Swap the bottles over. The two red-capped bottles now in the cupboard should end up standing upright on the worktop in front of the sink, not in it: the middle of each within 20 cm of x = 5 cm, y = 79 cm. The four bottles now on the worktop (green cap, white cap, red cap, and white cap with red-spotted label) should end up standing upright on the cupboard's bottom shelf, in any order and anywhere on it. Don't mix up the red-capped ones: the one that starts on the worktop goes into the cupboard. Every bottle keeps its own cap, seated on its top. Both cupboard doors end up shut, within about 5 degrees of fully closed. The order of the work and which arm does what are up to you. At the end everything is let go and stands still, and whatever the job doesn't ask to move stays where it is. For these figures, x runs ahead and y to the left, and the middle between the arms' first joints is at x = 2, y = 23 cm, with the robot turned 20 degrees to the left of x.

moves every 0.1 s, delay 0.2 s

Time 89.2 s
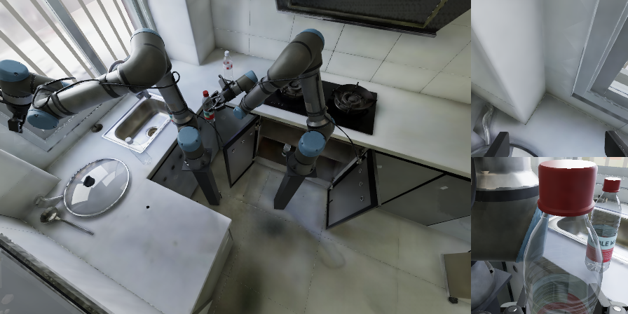C559 R444701460413540470467500595056 L258652389436576493490500599088

R430515539
R436515534501499498490
R443515529
R451514524
R461512519
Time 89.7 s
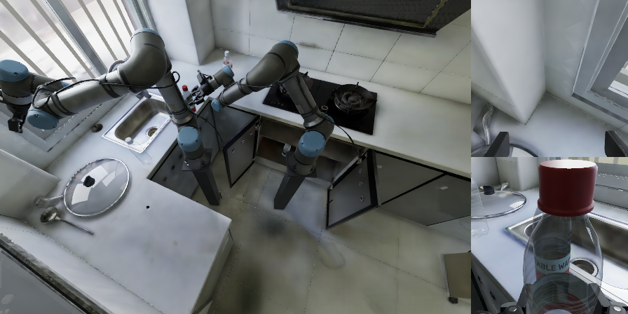C559 R412707480414541469466500594056 L258652389436576493490500599088

R471509513
R482506507
R492504502
R497502499
R499502498
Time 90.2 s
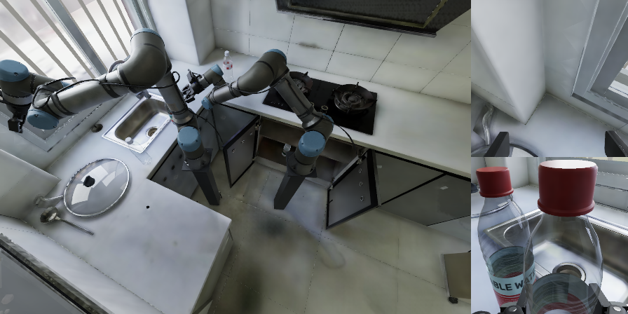C559 R397711487414542469466500594056 L258652389436576493490500599088

R499502498
R499502498
R499502498
R499502498
hold
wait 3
